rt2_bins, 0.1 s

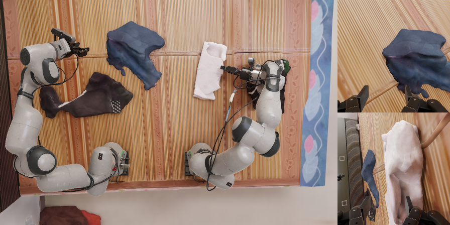R 545 -397 85, 25 87 -42, -12 -40 -91, 62. L 639 396 222, 25 -44 -87, -43 -85 31, 64. Camera 460 -15 1603, -12 -4 -99, 1 -100 4

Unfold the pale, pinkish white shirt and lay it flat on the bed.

0 128 130 124 128 128 128 77 129 128 128 127 128 128 72
